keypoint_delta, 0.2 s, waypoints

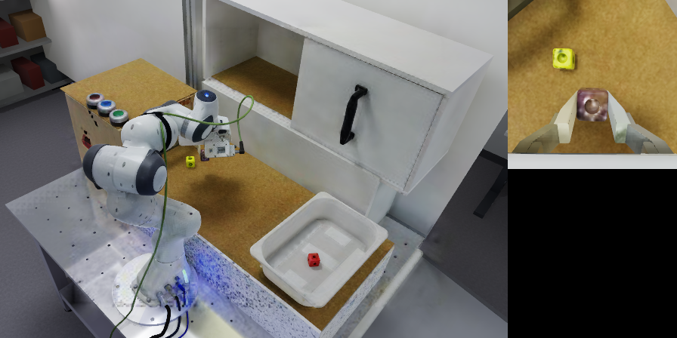R -132 1071 1331, -6 96 27, 98 0 19, 36. Camera 1177, 4 65 76, 100 -6 0

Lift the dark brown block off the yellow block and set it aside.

R554511465535499507465499493
